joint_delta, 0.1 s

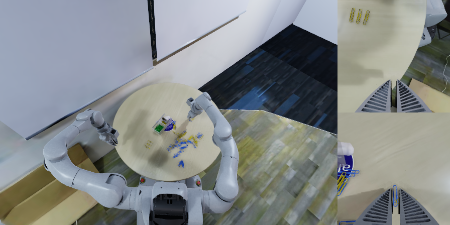R joints 14 -17 -94 -42 62 -62 30, 691 -138 31, 23 18 -96, 62 -79 0, 14. L joints -68 73 163 -95 -17 -13 -65, 419 397 74, -6 -17 -98, -94 35 -1, 9. Camera -142 0 1317, 56 2 -83, 4 -100 0

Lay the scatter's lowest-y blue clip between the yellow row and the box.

R498498488499490517518501 L501500499501497500499501
